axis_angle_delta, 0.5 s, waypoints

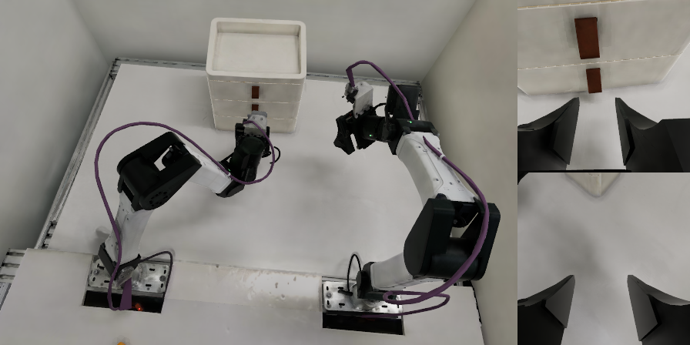R 388 -236 181, 55 50 -67, 68 -74 1, 63. L 434 16 90, 98 -5 -18, -5 -100 0, 41. Camera -123 -25 896, 46 2 -89, 8 -100 2

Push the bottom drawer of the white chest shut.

right position: 0.0 0.0 0.0; gripper: 6.3
left position: -3.0 0.0 3.3; rotation: 0.21 0.89 -0.41 1.8; gripper: 4.1
